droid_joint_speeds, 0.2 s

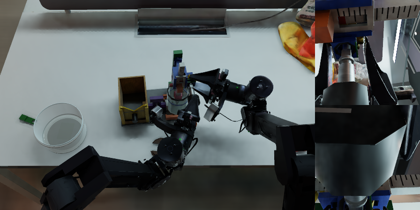R joints 6 127 76 65 -69 -78, 489 -76 176, 22 97 7, -1 -7 100, 39. L joints -54 124 65 68 -37 -79, 414 -77 175, 96 -28 10, -12 -4 99, 33. Camera -4 -5 852, 51 4 -86, 6 -100 0

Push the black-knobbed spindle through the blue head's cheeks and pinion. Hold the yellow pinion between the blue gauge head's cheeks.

[0.00, 0.00, 0.00, 0.00, 0.00, 0.00, 1.00, 0.00, 0.00, 0.01, 0.00, 0.00, 0.00, 1.00]
